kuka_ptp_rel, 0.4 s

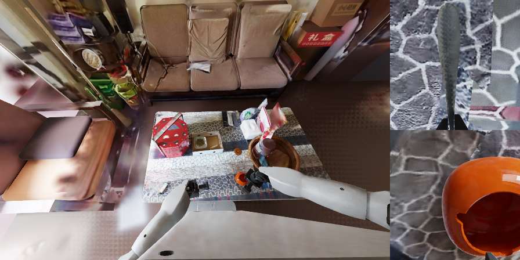R joints -23 -61 80 100 42 -8 49, 292 -296 100, 1 -1 -100, 72 70 0, 36. L joints -19 20 -31 -96 -55 35 57, 243 76 55, 2 -17 -99, -99 -16 1, 4. Torso joints -350. Base. Camera 158 59 997, 52 1 -86, -1 -100 -2

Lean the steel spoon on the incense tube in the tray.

R: GRIP(37.6)
L: PTP_REL {A1 6.32, A2 -0.46, A3 -1.46, A4 -2.35, A5 -3.50, A6 3.51, A7 10.50}
L: GRIP(0.0)
